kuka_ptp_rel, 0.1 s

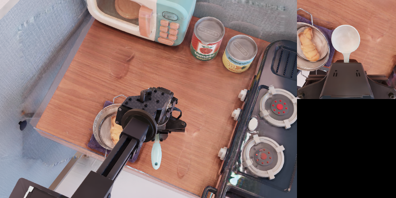R joints -1 1 34 -1 53 -21, 256 -10 81, 0 -2 -100, 33 -94 2, 8. Camera 63 -71 767, 34 14 -93, 38 -92 0

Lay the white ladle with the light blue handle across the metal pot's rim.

PTP_REL {A1 2.51, A2 0.04, A3 -0.17, A4 -0.18, A5 0.22, A6 0.35}
GRIP(0.0)
